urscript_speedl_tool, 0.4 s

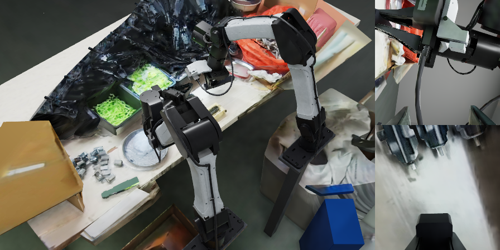R 93 1035 982, -14 99 -3, -42 -4 91, 18. L 19 934 849, 62 8 78, -12 -97 19, 43. Camera 1083, 1 79 61, 100 -1 0

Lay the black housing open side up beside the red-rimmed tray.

speedl(in_tool([0.001, 0.000, 0.000, 0.00, 0.00, 0.00]), a=5) # right
rq_move(246) # right
speedl(in_tool([0.000, 0.000, 0.000, 0.00, 0.00, 0.00]), a=5) # left
rq_move(141) # left
